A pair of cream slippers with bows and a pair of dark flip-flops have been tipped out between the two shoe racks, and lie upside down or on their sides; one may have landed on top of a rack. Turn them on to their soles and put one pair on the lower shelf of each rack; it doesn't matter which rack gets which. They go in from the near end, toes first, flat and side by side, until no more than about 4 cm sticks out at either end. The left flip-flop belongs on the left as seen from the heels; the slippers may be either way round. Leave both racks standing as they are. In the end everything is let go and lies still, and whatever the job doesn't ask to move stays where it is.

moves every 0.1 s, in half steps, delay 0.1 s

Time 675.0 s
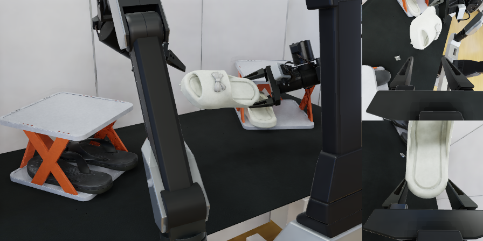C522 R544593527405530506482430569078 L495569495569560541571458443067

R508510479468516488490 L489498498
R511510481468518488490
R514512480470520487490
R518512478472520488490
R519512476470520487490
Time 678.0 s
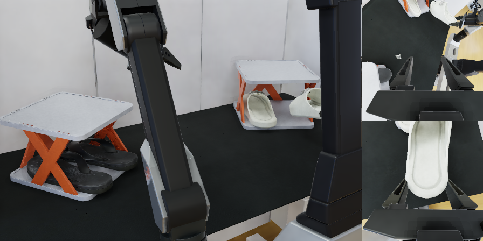C522 R604605515482574565597502525078 L493568494569560541571457444067

R484534527509520496490
R484528523508516495490
R487524518508514495490
R492518514505510496490
R491514511504508498490
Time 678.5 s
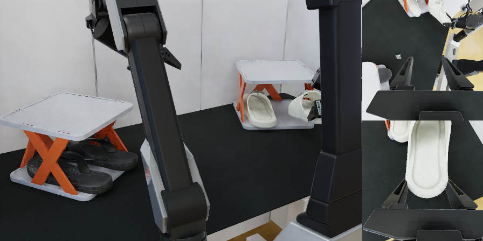C522 R599611520493569572600500510078 L493568494569560541571457444067

R491510511504508498490
R492510509504506498490
R494510510504506498490
R494510510505506499490
R494510510504506498490
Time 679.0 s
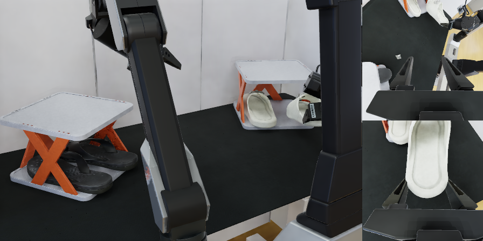C522 R597613523496567574600500505078 L493568494569560541571457444067

R499506506
R502502504
hold
hold
hold
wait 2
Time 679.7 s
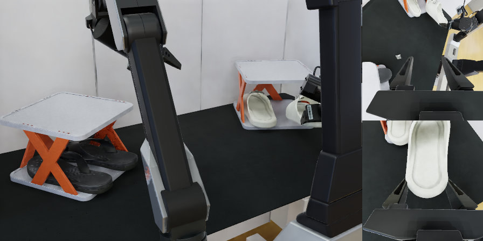C522 R596614523498566575600500503078 L493568494569560541571457444067

hold
hold
hold
R499504521503500499490 L500500500500500500527
R499508541505500499490 L500500500500500500527
R502514559507502500490 L500500500500500500515
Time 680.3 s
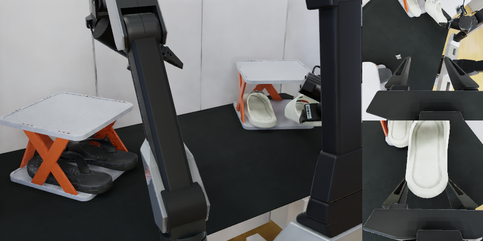C522 R595614526498565576600500503078 L493568494569560541571457444085

R506518569507502500490
R508518561505502499490
R508518561505502499490
R502520567507502500490
R504522568509502501490
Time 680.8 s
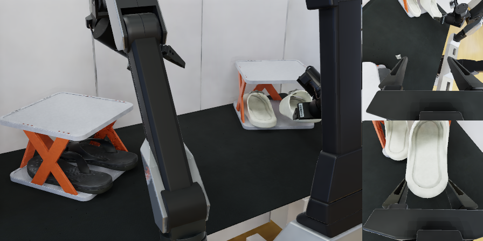C522 R595618542498560580600499504078 L493568494569560541571457444093

R504524568507502500490
R502522571507502500490
R500520570509502501490
R501520566508500502490
R499524556506500501490
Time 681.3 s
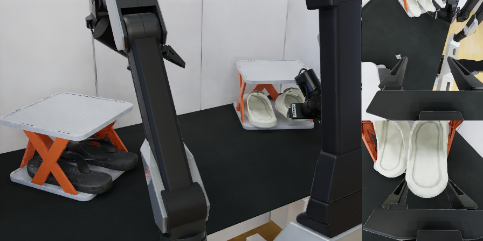C522 R595623558499555584600498502078 L493568494569560541571457444093

R499522548
R497512528
R497510521
R496514519
R496516519
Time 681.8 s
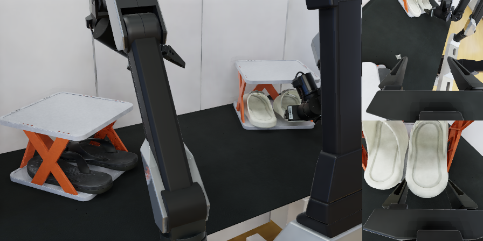C522 R596628567500553585600498501078 L493568494569560541571457444093

R496516514
R498514511501498498490
R499516506
R499516506
R499518506
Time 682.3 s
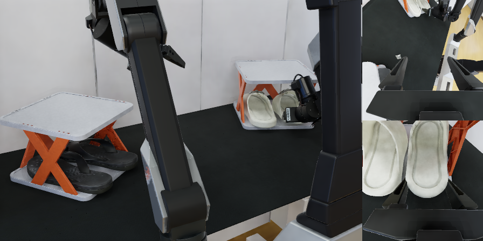C522 R595630570500551586600499501078 L493568494569560541571457444093

R499516506
R499512502
R500508500
R499506497
R499504497
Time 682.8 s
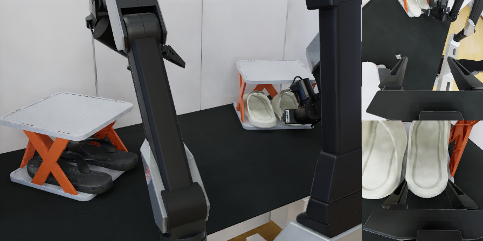C522 R595632571500551586600499501078 L493568494569560541571457444093

R499504497
R499504497
R499504497
R499504497
hold
R498502499500498500518
R498500499500498500518
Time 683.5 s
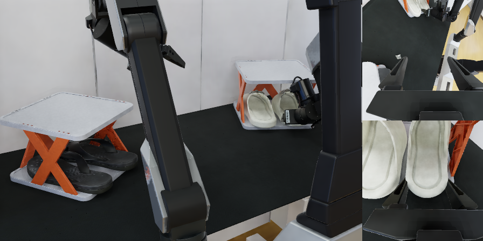C522 R595632571499551586600499502078 L493568494569560541571457444093

R500500500500500500515
hold
hold
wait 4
R500492488497500501500
R500482477
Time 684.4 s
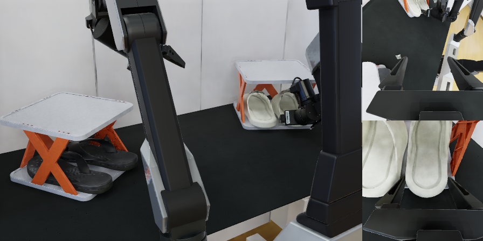C522 R595633571499552585600498502094 L493568494569560541571457444093

R500466461495500501500
R498460448491500499500
R497446438491500499500
R497436435493498500500
R497434438
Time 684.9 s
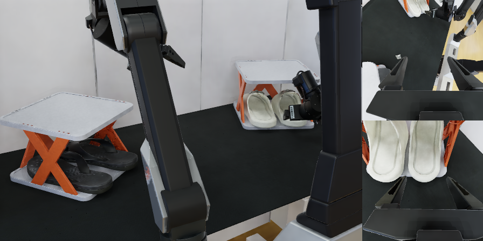C522 R596624560500558581600497501094 L493568494569560541571457444093

R497436442498498503500
R495450453
R495456465
R497476482
R496488495
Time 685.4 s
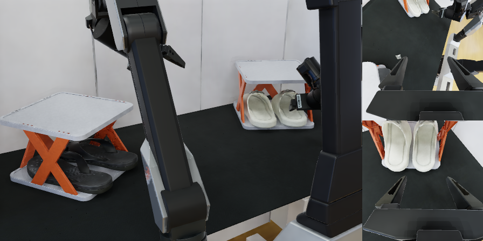C522 R596613548499560580600498502094 L493568494569560541571457444093

R497496501
hold
hold
hold
hold
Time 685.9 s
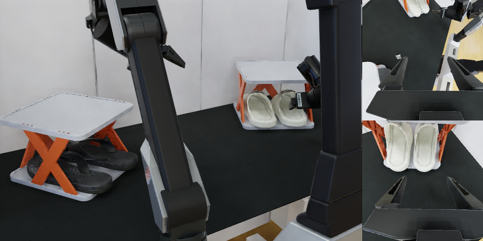C522 R596612548499559580600498503094 L493568494569560541571457444093

hold
hold
hold
hold
hold
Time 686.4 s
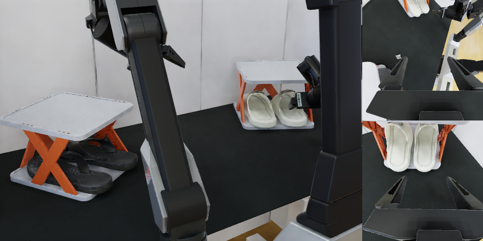C522 R596612548499559581600499503094 L493568494569560541571457444093

hold
hold
hold
hold
hold
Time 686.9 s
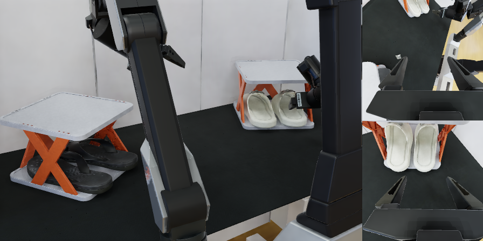C522 R596612548499559581600499503094 L493568494569560541571457444093

done
